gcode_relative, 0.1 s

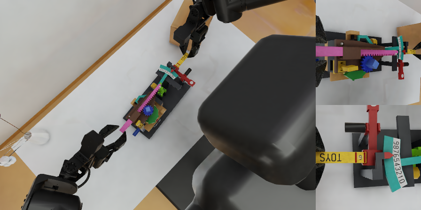R 343 -258 151, -12 25 -96, 99 10 -9, 17. L 285 169 239, 9 -70 -71, -99 -12 0, 28. Camera 140 119 1049, 14 -14 -98, -70 -71 0

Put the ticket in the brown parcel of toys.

T1 G91 G1 X0.2 Y-1.8 Z-0.1 A0.0 B0.0 C0.0 S13.7
T2 G91 G1 X0.0 Y0.0 Z0.0 A0.0 B0.0 C0.0 S28.5
